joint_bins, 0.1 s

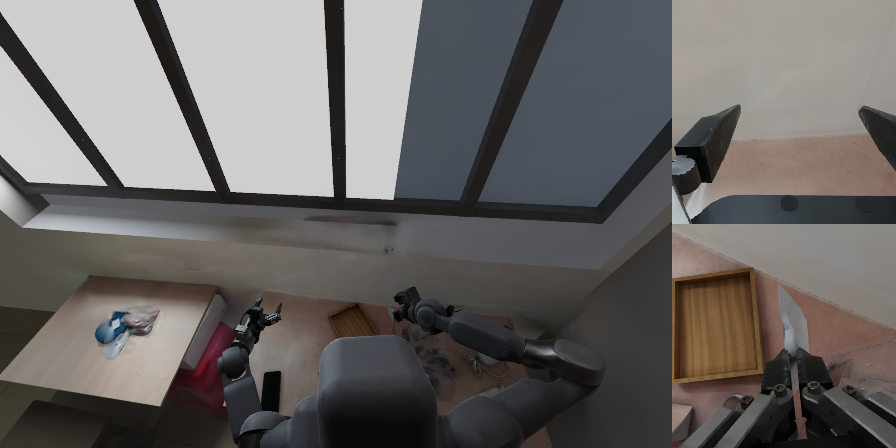R joints 12 22 -59 120 111 -39 41, 471 -184 210, 46 20 -87, 40 -92 0, 8. L joints 69 -79 -56 -106 -3 22 41, 541 336 224, 93 -26 -27, -27 -96 0, 88. Camera -78 39 1299, 71 1 -71, -3 -100 -3

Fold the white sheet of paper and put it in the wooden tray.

136 137 119 127 135 134 136 0 128 128 128 128 128 128 128 255
